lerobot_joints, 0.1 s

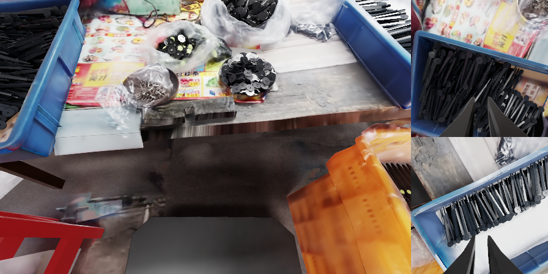R joints -112 65 98 -75 -105 62 89, 554 -401 184, 21 21 -96, 94 -32 14, 15. L joints 114 -65 -101 78 106 -53 -89, 551 390 187, 19 -21 -96, -91 -41 -9, 16. Torso joints 200. Base. Camera 216 26 292, 50 1 -87, 1 -100 0
{"right_j1.pos": -111.8, "right_j2.pos": 65.4, "right_j3.pos": 98.3, "right_j4.pos": -74.5, "right_j5.pos": -104.5, "right_j6.pos": 61.8, "right_j7.pos": 88.9, "right_grip.pos": 15, "left_j1.pos": 114.3, "left_j2.pos": -65.5, "left_j3.pos": -101.1, "left_j4.pos": 77.8, "left_j5.pos": 106.3, "left_j6.pos": -53.3, "left_j7.pos": -89.2, "left_grip.pos": 16, "t1.pos": 200.0, "forward.pos": 0.0, "left.pos": 0.0, "turn_left.pos": 0.0}

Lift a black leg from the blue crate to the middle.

{"right_j1.pos": -111.8, "right_j2.pos": 65.4, "right_j3.pos": 98.3, "right_j4.pos": -74.5, "right_j5.pos": -104.5, "right_j6.pos": 61.8, "right_j7.pos": 88.9, "right_grip.pos": 15, "left_j1.pos": 114.3, "left_j2.pos": -65.5, "left_j3.pos": -101.1, "left_j4.pos": 77.8, "left_j5.pos": 106.3, "left_j6.pos": -53.3, "left_j7.pos": -89.2, "left_grip.pos": 15, "t1.pos": 200.0, "forward.pos": 8.1, "left.pos": -0.6, "turn_left.pos": 0.0}
